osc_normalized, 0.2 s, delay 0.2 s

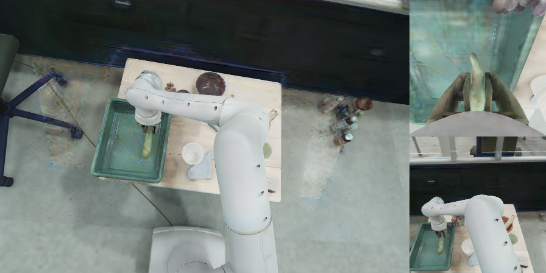R 537 215 92, -21 1 -98, -1 -100 -1, 23. Camera 238 90 1054, 29 -10 -95, 6 -99 13

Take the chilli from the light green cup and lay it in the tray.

[0.002, -0.002, -0.089, 0.000, 0.000, 0.000, 1.00]
